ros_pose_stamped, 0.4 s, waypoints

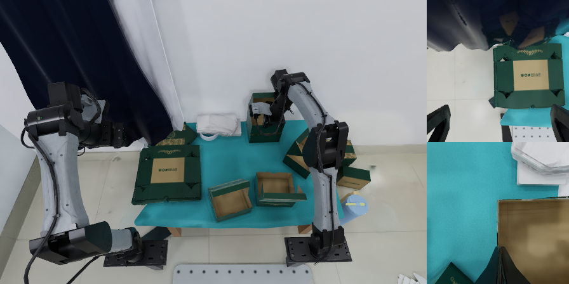R 451 -175 126, -1 30 -95, 100 3 0, 2. L 276 356 318, 45 -2 -89, 0 -100 2, 98. Camera -131 30 903, 55 1 -84, -2 -100 -2
right_pose: {position: {x: 0.4507, y: -0.1752, z: 0.1264}, orientation: {x: -0.689, y: -0.708, z: -0.108, w: 0.109}}
right_gripper: {position: 0.0020}
left_pose: {position: {x: 0.2761, y: 0.3556, z: 0.3181}, orientation: {x: 0.973, y: 0.001, z: 0.232, w: 0.009}}
left_gripper: {position: 0.0982}

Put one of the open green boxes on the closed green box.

right_pose: {position: {x: 0.4496, y: -0.1760, z: 0.1372}, orientation: {x: -0.689, y: -0.708, z: -0.123, w: 0.095}}
right_gripper: {position: 0.0298}
left_pose: {position: {x: 0.2762, y: 0.3556, z: 0.3182}, orientation: {x: 0.973, y: 0.001, z: 0.232, w: 0.009}}
